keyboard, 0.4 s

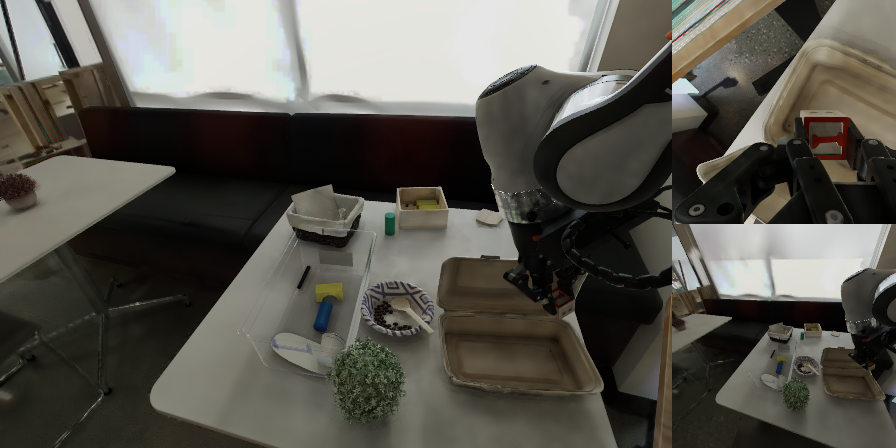R 310 425 380, 35 92 -16, -90 28 -33, 30. Camera 589, -4 56 83, 100 8 0

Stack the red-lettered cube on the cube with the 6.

> d8 r54 w38 k11 q26 j5 x30
